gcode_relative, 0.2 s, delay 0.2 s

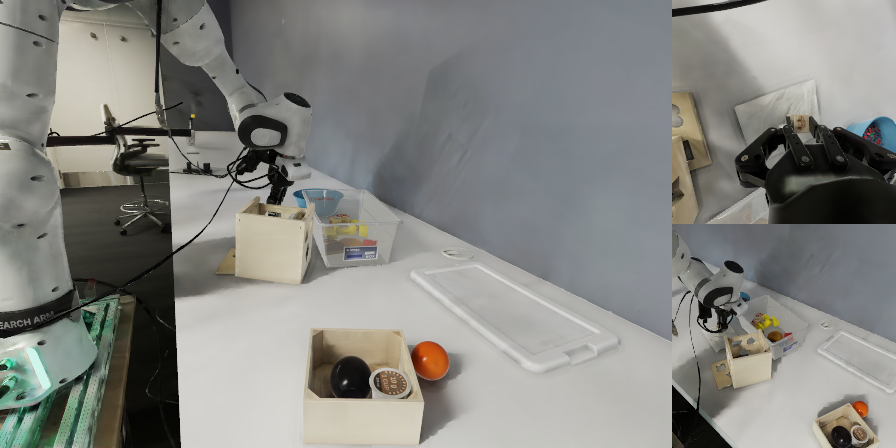R 481 323 58, -6 41 -91, 54 78 31, 35. Camera 225 -662 366, 40 86 -32, 91 -41 3

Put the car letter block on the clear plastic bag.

G91 G1 X0.3 Y0.0 Z0.3 A0.0 B0.0 C0.0 S0.3
